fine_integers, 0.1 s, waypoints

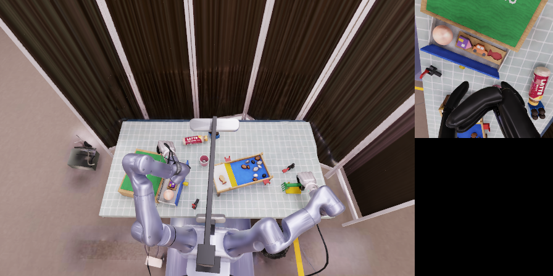R 340 -520 82, -13 32 -94, 99 8 -11, 21, tips -26 95 104, -49 114 133, -43 80 79, -55 82 65, -70 76 55. L 415 245 265, -2 -11 -99, 98 20 -4, 49, tips 29 88 119, 51 124 139, 44 69 83, 55 73 67, 70 70 57. Camera -106 -2 1348, 51 3 -86, 4 -100 -1
34045,-52028,8241,-19308,-20453,-2047,2095,-2639,9501,10374,-4883,11371,13277,-4253,7963,7899,-5499,8162,6508,-7038,7650,5459,41472,24544,26525,19414,23931,-1585,4891,2852,8783,11944,5097,12420,13936,4420,6932,8280,5496,7274,6658,7048,7037,5687

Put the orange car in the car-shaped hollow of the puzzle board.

34167,-51976,7618,-19319,-20451,-2072,0,-2647,9497,10393,-4867,11256,13233,-4253,7963,7898,-5498,8162,6508,-7033,7650,5451,41484,24540,26594,19390,23952,-1604,4899,2813,8848,11851,5097,12398,13933,4420,6932,8280,5496,7274,6658,7048,7037,5687
